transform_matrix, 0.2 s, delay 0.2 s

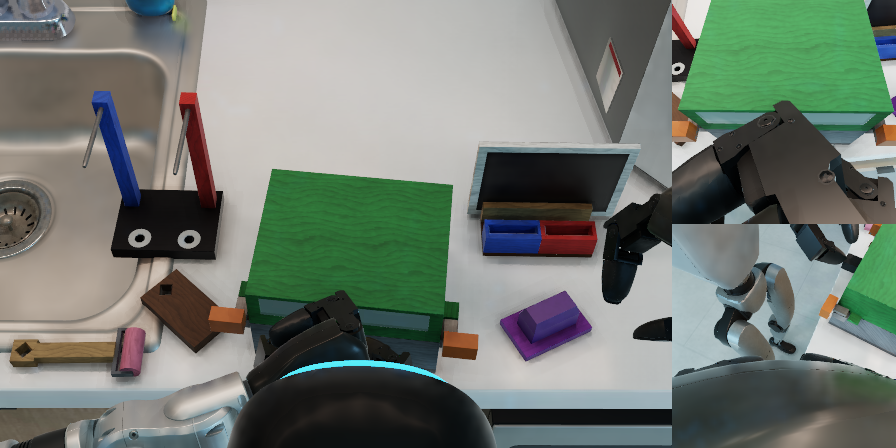R 257 -196 148, -30 59 -75, 90 44 -2, 26, tips -43 67 121, -38 99 115, -61 44 48. L 254 20 86, 67 -3 -74, -7 -100 -2, 38, tips 40 64 123, 42 108 118, 60 45 48. Camera -114 -2 757, 59 3 -81, 4 -100 -2
right matrix: -0.318 0.899 -0.301 0.257 0.679 0.437 0.590 -0.196 0.662 -0.017 -0.750 0.148; gripper: 0.026; thumb: -0.043 0.067 0.121; index: -0.038 0.099 0.115; middle: -0.061 0.044 0.048
left matrix: 0.741 -0.074 0.668 0.254 -0.070 -0.997 -0.033 0.020 0.668 -0.022 -0.744 0.086; gripper: 0.038; thumb: 0.040 0.064 0.123; index: 0.042 0.108 0.118; middle: 0.060 0.045 0.048

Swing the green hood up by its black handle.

right matrix: -0.318 0.899 -0.302 0.257 0.679 0.438 0.589 -0.196 0.662 -0.018 -0.749 0.148; gripper: 0.032
left matrix: 0.747 -0.075 0.660 0.253 -0.069 -0.997 -0.036 0.020 0.661 -0.019 -0.750 0.083; gripper: 0.043; thumb: 0.040 0.065 0.123; index: 0.042 0.107 0.117
